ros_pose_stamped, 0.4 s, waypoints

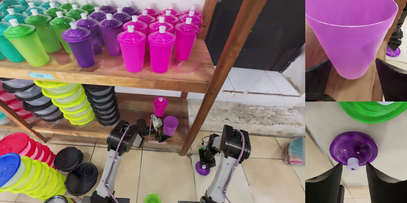R 261 -337 -156, -3 1 -100, -10 -99 -1, 45. L 415 -71 30, 25 -97 -2, -97 -25 2, 87. Camera -55 33 849, 66 0 -75, 4 -100 3
right_pose: {position: {x: 0.2610, y: -0.3370, z: -0.1562}, orientation: {x: -0.999, y: 0.050, z: 0.016, w: 0.005}}
right_gripper: {position: 0.0454}
left_pose: {position: {x: 0.4145, y: -0.0712, z: 0.0298}, orientation: {x: 0.569, y: -0.432, z: 0.547, w: 0.436}}
left_gripper: {position: 0.0868}

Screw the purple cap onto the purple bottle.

right_pose: {position: {x: 0.2604, y: -0.3366, z: -0.1564}, orientation: {x: -0.999, y: 0.050, z: 0.017, w: 0.003}}
right_gripper: {position: 0.0463}
left_pose: {position: {x: 0.4205, y: -0.0726, z: 0.0328}, orientation: {x: 0.570, y: -0.425, z: 0.554, w: 0.434}}
left_gripper: {position: 0.0870}
